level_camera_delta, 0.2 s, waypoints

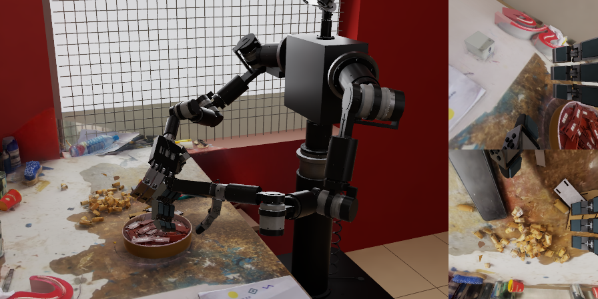R -258 812 1838, -52 75 42, 60 -3 80, 114, tips -112 -40 144, -161 -173 131, -136 -196 131, -109 -214 123. L -109 737 1347, -12 92 -38, -97 -19 -13, 58, tips -112 60 135, -120 128 137, -94 145 136, -70 163 128. Camera 887, 0 34 94, 100 0 0

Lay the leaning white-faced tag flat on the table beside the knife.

R501502500500500501500t500500500i500500500m501501500r500500500 L500500500500500500499t500501500m500500500
